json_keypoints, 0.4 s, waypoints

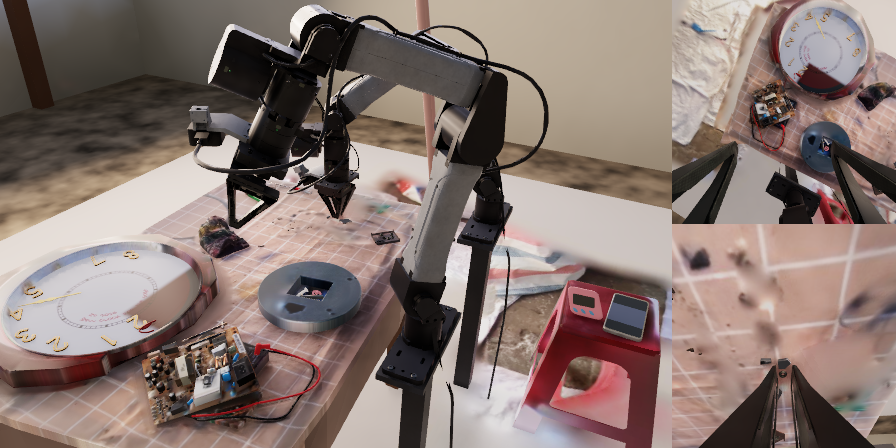R 326 -98 13, 0 0 -100, -9 -100 0, 17. L 222 394 296, 41 20 -89, 47 -88 2, 98. Camera -200 939 644, 39 -77 -50, -89 -45 -1
{"right": {"points": [325.4, -97.3, 133.1, 327.1, -79.6, 13.0, 324.0, -116.2, 13.1]}, "left": {"points": [172.9, 370.1, 403.0, 249.9, 342.4, 297.1, 194.2, 446.6, 295.3]}}

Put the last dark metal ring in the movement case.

{"right": {"points": [320.1, -98.8, 135.3, 319.2, -81.7, 15.2, 316.1, -117.3, 15.5]}, "left": {"points": [172.9, 370.1, 402.9, 249.9, 342.3, 297.1, 194.3, 446.6, 295.3]}}
